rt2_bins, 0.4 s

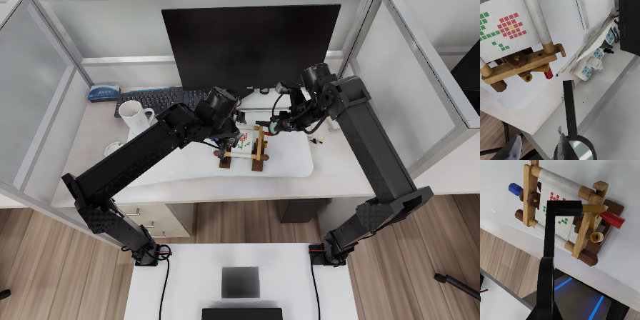R 296 -114 249, 21 54 -82, 34 -82 -45, 8. L 298 -11 246, 50 -48 -72, 70 -27 66, 29. Camera -140 -10 833, 50 1 -87, 0 -100 -1

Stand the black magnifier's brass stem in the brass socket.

0 115 144 127 133 136 109 255 128 128 128 128 128 128 174
